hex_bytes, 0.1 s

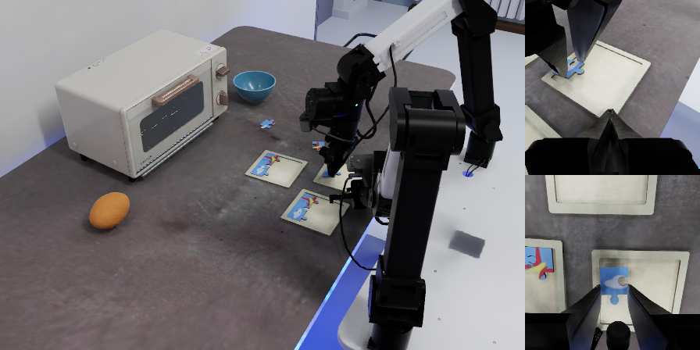R 164 724 973, -11 99 0, 44 5 90, 28. L 216 743 917, -10 57 82, 99 -1 13, 0. Camera 758, 0 61 80, 100 0 0

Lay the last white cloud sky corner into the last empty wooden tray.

8038048257E780F816CC37E8801800800800800FF0
